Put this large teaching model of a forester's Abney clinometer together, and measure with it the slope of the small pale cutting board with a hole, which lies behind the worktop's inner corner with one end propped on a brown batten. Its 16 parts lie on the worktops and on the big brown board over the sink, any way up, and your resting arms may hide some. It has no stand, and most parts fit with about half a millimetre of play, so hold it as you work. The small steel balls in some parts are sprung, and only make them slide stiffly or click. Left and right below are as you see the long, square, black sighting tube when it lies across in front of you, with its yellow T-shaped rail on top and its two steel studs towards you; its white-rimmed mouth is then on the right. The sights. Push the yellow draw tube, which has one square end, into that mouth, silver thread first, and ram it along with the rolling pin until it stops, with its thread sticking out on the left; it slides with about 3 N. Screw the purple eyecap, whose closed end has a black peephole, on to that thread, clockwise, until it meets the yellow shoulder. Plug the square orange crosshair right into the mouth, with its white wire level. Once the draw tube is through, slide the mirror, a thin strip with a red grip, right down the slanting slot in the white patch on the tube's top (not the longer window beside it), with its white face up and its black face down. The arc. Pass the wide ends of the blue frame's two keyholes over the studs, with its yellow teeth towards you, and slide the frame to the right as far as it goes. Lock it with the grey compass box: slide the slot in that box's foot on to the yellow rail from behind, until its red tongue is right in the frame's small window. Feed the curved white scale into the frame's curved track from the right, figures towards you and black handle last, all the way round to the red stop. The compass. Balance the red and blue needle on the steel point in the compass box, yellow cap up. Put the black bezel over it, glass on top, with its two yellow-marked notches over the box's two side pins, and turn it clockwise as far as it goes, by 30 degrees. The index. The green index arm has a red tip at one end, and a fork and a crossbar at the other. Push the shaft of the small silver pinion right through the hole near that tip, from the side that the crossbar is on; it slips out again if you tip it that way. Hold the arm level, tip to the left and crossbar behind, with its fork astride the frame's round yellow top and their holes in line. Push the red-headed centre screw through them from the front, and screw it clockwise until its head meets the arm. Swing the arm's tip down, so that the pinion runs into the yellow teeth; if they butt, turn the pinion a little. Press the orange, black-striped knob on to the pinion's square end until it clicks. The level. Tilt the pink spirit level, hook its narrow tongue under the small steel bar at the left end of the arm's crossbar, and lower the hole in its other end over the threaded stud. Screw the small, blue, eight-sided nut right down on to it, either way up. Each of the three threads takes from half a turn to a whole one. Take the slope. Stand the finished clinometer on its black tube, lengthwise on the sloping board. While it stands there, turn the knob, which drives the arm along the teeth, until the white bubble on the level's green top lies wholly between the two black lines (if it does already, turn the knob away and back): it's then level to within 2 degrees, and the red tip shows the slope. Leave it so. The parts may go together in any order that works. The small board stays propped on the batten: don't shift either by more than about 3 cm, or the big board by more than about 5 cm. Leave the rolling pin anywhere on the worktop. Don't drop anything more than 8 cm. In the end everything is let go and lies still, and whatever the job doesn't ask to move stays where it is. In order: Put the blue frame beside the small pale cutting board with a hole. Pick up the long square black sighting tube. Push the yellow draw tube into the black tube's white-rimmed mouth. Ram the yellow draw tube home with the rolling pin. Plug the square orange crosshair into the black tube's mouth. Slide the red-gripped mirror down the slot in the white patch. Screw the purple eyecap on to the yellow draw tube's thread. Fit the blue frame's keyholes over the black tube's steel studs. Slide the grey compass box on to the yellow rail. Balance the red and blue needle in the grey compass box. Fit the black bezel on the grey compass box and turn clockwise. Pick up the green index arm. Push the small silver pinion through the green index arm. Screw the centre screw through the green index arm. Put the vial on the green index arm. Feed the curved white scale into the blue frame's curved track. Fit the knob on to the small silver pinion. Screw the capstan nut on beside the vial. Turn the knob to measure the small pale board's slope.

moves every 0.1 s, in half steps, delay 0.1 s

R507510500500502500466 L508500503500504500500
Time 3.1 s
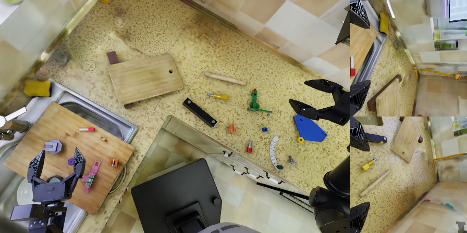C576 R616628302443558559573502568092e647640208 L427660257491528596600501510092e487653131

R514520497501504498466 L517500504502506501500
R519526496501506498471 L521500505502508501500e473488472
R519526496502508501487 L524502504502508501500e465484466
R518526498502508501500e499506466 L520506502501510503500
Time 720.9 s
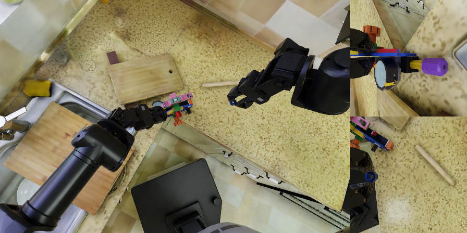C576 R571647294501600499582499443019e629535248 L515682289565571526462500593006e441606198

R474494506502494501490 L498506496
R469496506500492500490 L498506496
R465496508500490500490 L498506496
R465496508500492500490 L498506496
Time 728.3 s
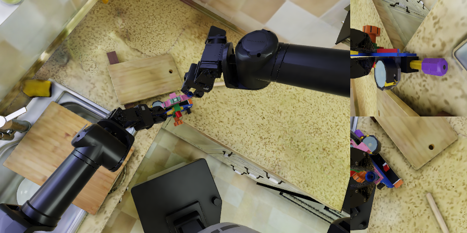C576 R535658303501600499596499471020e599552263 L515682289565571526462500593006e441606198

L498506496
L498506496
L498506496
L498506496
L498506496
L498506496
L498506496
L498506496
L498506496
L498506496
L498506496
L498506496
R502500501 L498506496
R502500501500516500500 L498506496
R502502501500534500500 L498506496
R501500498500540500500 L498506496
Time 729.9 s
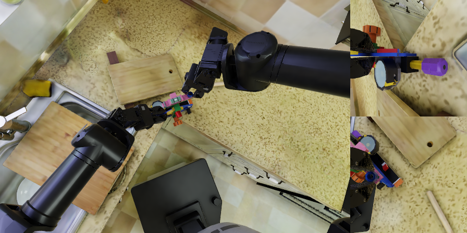C576 R536659303501600498593499463020e599552263 L515682289565571526462500593006e441606198

R498498499500540500500 L498506496
R498496499503540499500 L498506496
R496496499503540499500 L498506496
R497496498501538498500 L498506496
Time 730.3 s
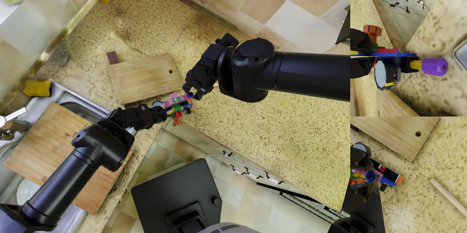C576 R536659303501600499575499434020e598550262 L515682289565571526462500593006e441606198

R496496499500538500500 L498506496
R496496499500538500500 L498506496
R496498499500538500500 L498506496
R496498499500538500500 L498506496
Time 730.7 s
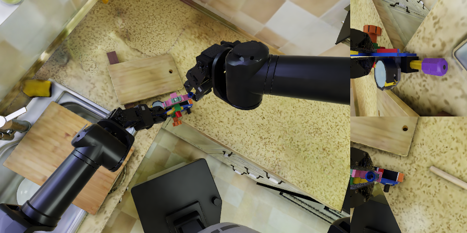C576 R536659303501600498556498417020e595550261 L515682289565571526462500593006e441606198

R496498499500536500500 L498506496
R496498499500536500500 L498506496
R496500499500536500500 L498506496
R496500499500536500500e488520506 L498506496
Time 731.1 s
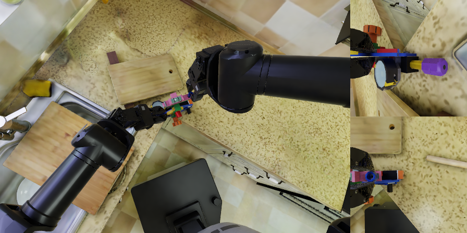C576 R536659303500600498532498405020e593551262 L515682289565571526462500593006e441606198

R496500499500534500500e490522508 L498506496
R494500498500536500500 L498506496
R494500498500536500500 L498506496
R494498498500536500500 L498506496
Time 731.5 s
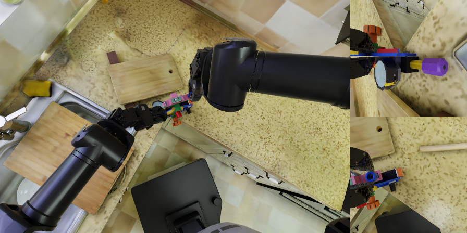C576 R536659303501600499506499400020e590554262 L515682289565571526462500593006e441606198

R496498499500536500500 L498506496
R493498500500536500500 L498506496
R493500500500536500500 L498506496
R494500498499536502500 L498506496
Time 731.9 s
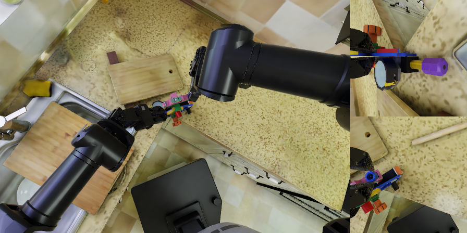C576 R536659303501600499480499402020e587558263 L515682289565571526462500593006e441606198

R494500498499536502500 L498506496
R494500498499536502500 L498506496
R494500498500536500500 L498506496
R496498499500538500500e485500497 L498506496
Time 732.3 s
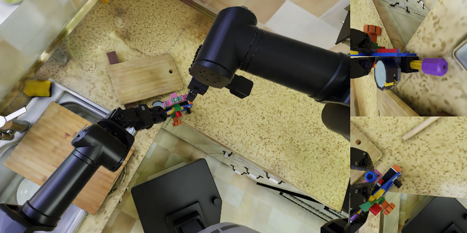C576 R536659303501600499455499411020e584561263 L515682289565571526462500593006e441606198

R496498499500538500500e489494495 L498506496
R497498501500538500500 L498506496
R497500501500538500500 L498506496
R497500501500522500500 L498506496
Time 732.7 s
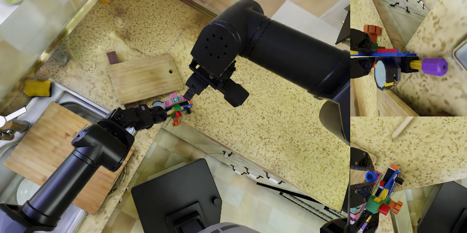C576 R536659303501600499432500426020e583562263 L515682289565571526462500593006e441606198

L498506496
R496498499 L498506496
R496496499 L498506496
R496496499 L498506496
R496498499 L498506496
L498506496
L498506496
L498506496
L498506496
L498506496
L498506496
L498506496
R500500500498500506500 L498506496
R500500500496500509500 L498506496
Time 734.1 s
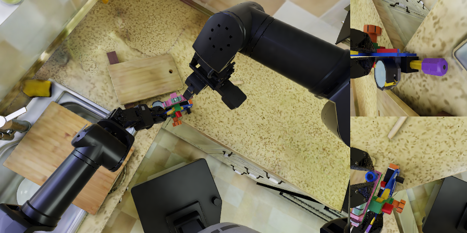C576 R536659303500600499428499430020e583562263 L515682289565571526462500593006e441606198

R501500498495500511500 L498506496
R504502498496498509500 L498506496
R504504498497514505500 L498506496
R503504499497530501500 L498506496
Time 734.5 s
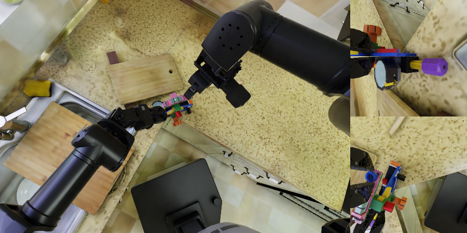C576 R536659303494600497427493432020e588561264 L515682289565571526462500593006e441606198

R504502498497536498500 L498506496
R504502498497536498500 L498506496
R504502498497536498500 L498506496
R504502498496534499500 L498506496
